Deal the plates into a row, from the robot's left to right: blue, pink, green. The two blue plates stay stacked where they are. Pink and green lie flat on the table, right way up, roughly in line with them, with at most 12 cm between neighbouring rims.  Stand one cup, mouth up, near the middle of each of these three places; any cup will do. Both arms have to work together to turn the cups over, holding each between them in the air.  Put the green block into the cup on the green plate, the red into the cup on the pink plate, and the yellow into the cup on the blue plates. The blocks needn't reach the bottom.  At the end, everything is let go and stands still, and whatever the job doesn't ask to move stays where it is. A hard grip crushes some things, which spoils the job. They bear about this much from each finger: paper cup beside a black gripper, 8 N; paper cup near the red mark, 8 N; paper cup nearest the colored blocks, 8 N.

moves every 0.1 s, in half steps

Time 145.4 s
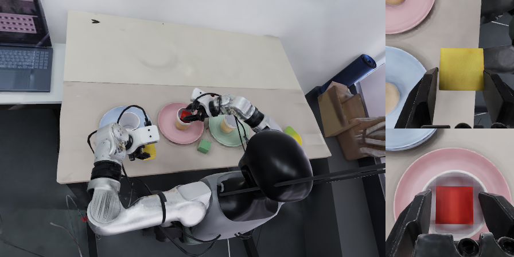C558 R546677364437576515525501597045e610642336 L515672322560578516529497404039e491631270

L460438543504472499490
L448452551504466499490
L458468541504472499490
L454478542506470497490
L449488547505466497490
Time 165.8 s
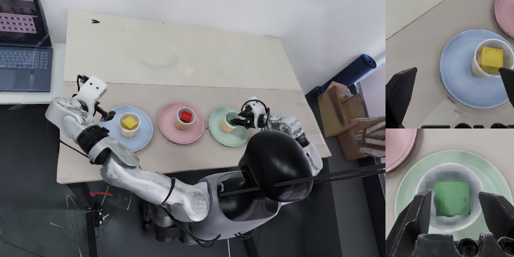C558 R598677369453574547571501570045e644643314 L478659350537571560586499449082e497625294

R496498499 L497502495
L497504495
L497504495
L497504495
L497504495
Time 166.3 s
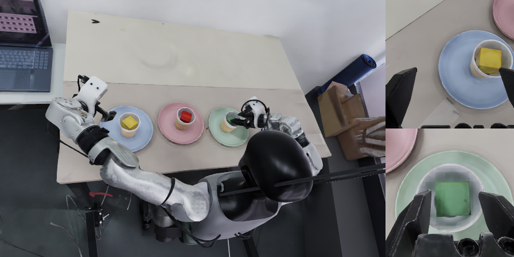C558 R598677369452574547571501570045e644643314 L479659350538570560586498449082e496625293

L495504495
L495504495
L495504495
L495504495
L495504495
L495504495
L495504495
L495506495
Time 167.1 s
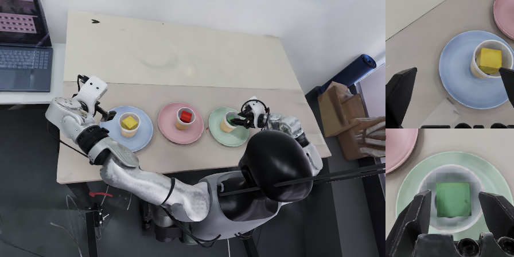C558 R597677369452574547571501570045e644643314 L479659350537570561586498449082e496625293

L495506495
L495504495
L496504497
L497504495
L495504495
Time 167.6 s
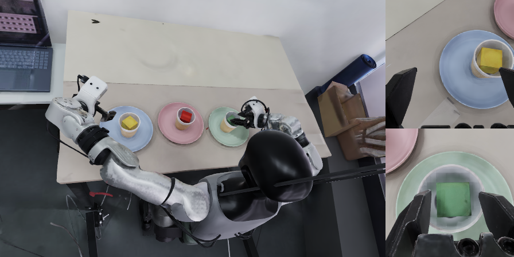C558 R597677369452574547571501570045e644643314 L479659350537570561586499449082e497625293

L497504495
L495504495
L497504495
L495506495
L497506495
L495506495
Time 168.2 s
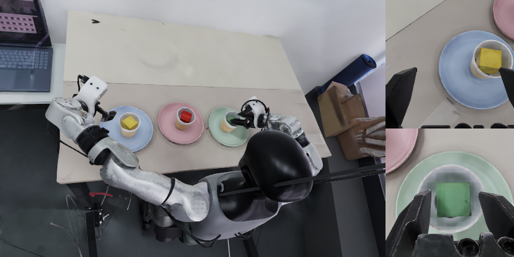C558 R597677369452574547571501570045e644643314 L479659350538570561586498449082e496624293

L495506495
L495504495
L495504495
R500480500 L497504495
R502458500 L497504495
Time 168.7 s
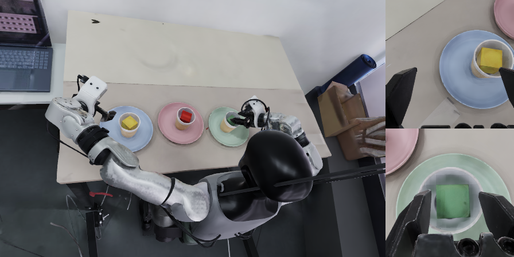C558 R597675369452574548571500571045e644642314 L479659350537570561586499449082e496625293

R533444498500506500538 L495504495
R561440498500514500538 L495506495
R564458501498516500524 L493506495
R546476500498512502506 L497504495
R532490500497508504500 L497504495
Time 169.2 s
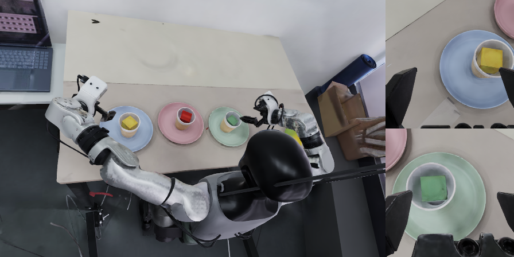C558 R607666369456575550575500566082e646635311 L479659350537570561586499449082e497625293

R528494500500508502500 L497504495
R524490503502506502500 L495506495
R522492503502506502500 L495506495
R522490503502506502500 L495506495
R524492503502508500500 L495506495
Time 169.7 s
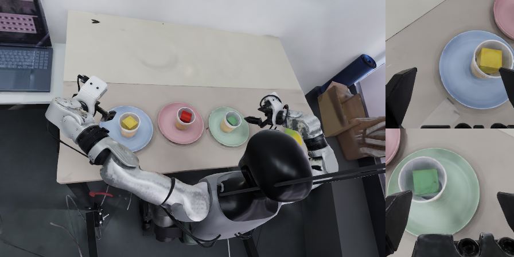C558 R611666369458574552578500563082e647634308 L479659350537570561586499449082e496625293

R520492505502506500500 L495506495
R514494504 L495504495
R510494503 L497504495
R510496501 L497504495
R508498501 L497504495
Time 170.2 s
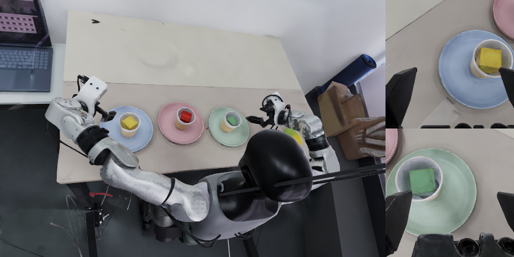C558 R612665369458574553578501562082e648633308 L479659350537570561586499449082e496625293

R508498501 L496504497
R508496503 L496504497
R508498503 L496504497
R508498503 L497504495
R506498501 L497504495
R506498501 L495504495
R506498501 L495504495
R508498501 L495504495
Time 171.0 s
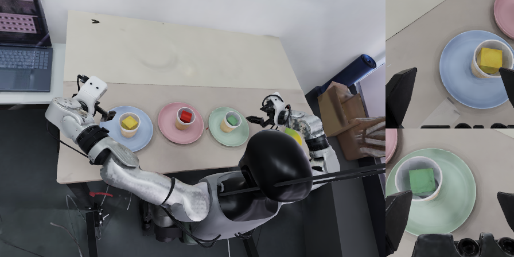C558 R612665369458574553578501562082e648633308 L478659350537570561586499449082e497625293

R508498501 L495506495
R508498503 L497506495
R508496503 L497506495
R506496503 L497506495
R506498501 L495504495
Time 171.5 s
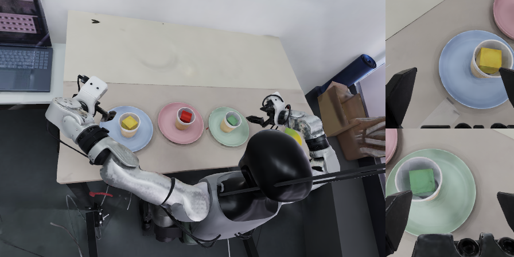C558 R612665369457573553578501562082e648633308 L479659350537570561586499449082e496625293

R506498501 L495504495
R508500501 L495504495
R508500501 L497506495
R508500501 L497506495
R508500501 L497506495
R506500501 L495504495
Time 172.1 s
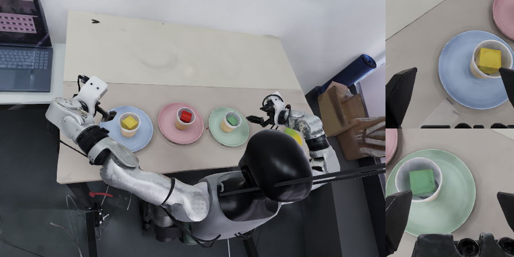C558 R612665369457573553578501562082e648633308 L479659350538570561586498449082e496624293

R506500501 L495504495
R508500501 L495504495
R508500501 L495504495
R508500501 L495504495
R506500501 L495506495
R506500501 L493506495
R506500501 L495506495
R506500501 L495504495
R506500501 L497504495
R506500501 L495504495
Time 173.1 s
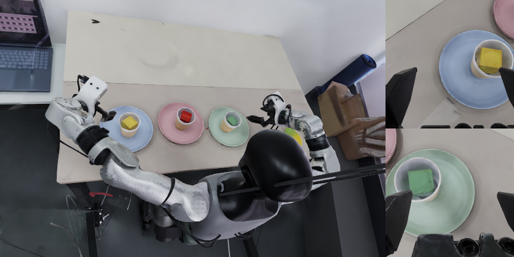C558 R613664369458573553579500562082e648633307 L479659350537570561586499449082e496625293

L495504495
L495504495
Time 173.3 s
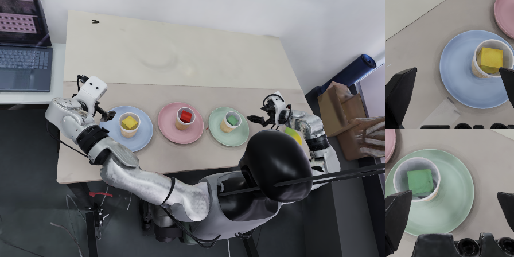C558 R613664369458573553579500561082e648633307 L478659350537570561586499449082e496625293

done
